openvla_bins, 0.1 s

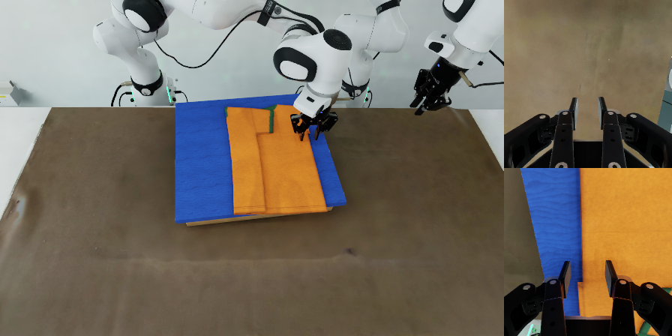R 177 -99 1013, -4 56 83, -99 6 -9, 43. L 477 -173 938, -18 57 80, -14 -82 56, 29. Camera 884, 2 -57 -82

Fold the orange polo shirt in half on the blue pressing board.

128 129 130 128 128 128 127 128 128 128 128 128 128 82
